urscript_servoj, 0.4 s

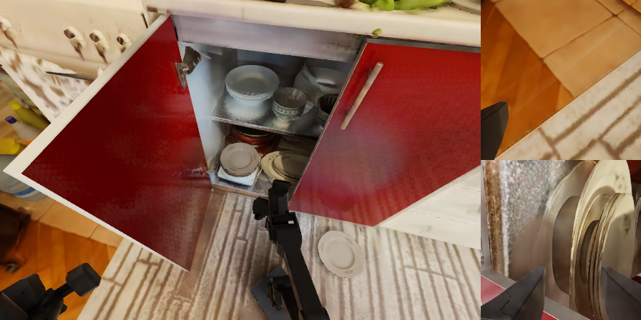R joints -29 56 36 -20 13 -78, 247 -412 157, 54 -56 -63, 43 -46 77, 30. L joints 1 70 73 -44 -1 -1, 353 232 285, 76 2 -65, 3 -100 0, 86. Camera 61 -107 856, 48 -34 -81, -58 -82 0
servoj([-0.5011, 0.9838, 0.6302, -0.3507, 0.2276, -1.3651]) # right
rq_move(166) # right
servoj([0.0108, 1.2236, 1.2786, -0.7614, -0.0111, -0.0200]) # left
rq_move(0) # left

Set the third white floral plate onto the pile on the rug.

servoj([-0.3821, 1.2274, 0.6209, 0.0591, 0.2081, -1.4286]) # right
